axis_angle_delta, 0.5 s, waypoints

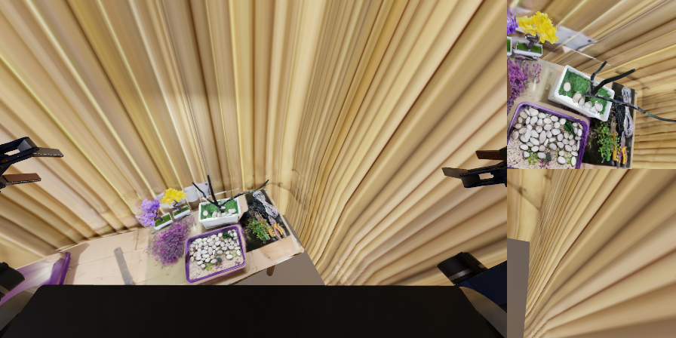R 332 -511 779, 80 -1 -61, 29 -87 39, 75. L 318 485 779, 74 -8 -67, 41 -73 54, 75. Base. Camera 21 -2 1065, 71 0 -71, 0 -100 0

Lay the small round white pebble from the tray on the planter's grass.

right position: 0.1 0.1 -3.9; rotation: 0.73 -0.65 0.21 0.5
left position: -2.9 -7.9 -8.2; rotation: -0.70 0.42 0.58 36.3
base: -0.1 0.0 0.1
